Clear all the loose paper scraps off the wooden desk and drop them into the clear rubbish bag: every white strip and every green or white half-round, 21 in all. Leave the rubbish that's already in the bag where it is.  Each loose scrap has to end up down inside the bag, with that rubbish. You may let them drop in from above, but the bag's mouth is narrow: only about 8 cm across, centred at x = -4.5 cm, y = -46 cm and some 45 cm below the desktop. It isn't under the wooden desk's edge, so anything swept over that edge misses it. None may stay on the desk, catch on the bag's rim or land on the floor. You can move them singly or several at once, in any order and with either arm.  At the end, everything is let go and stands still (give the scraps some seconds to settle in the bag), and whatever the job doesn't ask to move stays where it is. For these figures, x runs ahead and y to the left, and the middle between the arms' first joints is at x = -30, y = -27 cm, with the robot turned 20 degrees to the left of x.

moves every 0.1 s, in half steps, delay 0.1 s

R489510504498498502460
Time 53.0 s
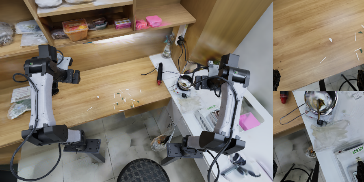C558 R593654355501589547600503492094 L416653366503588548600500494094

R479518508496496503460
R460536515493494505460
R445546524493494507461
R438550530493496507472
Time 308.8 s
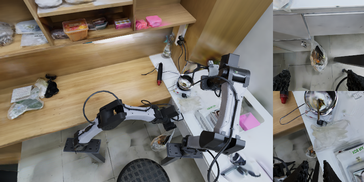C558 R593654356501589546600503492020 L563722330554583514523501403070

L472372493503500485500
L472384493502500487500
L472414493501500492500
L475434494
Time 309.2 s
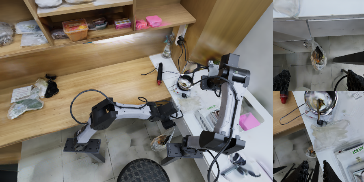C558 R593654356501589546600503492020 L560708329558580515523501403070

L480450493
L487452496501500494500
L489450498502500491500
L492448499502498491500
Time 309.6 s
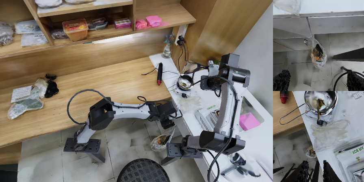C558 R593654356501589546600503492020 L558709329556581515523501403070

L493446497502500489500
L498444498502500489500
L498448500502500489500
L502464500502500491500
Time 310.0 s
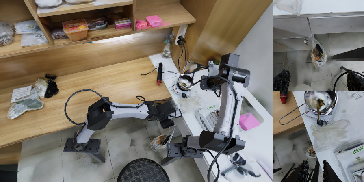C558 R593654356501589546600503492020 L557704329559580515523501403070

L500486500
hold
L500508500
L502504500
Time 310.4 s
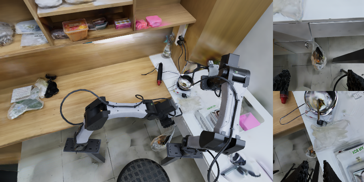C558 R593654356501589546600503492020 L557702329560579516524501403070

L504502501
L504502501
L504502501
L504502501
L504502501
L504502499
L504502499
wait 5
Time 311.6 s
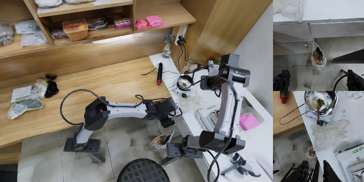C558 R593654356501589546600503492020 L557701329560578516524501403070

hold
hold
L500504500
hold
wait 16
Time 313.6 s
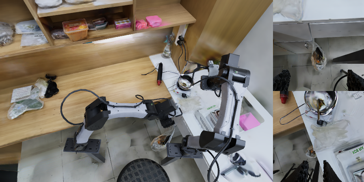C558 R593654356501589546600503492020 L557702329560578516524501403070

hold
hold
hold
hold
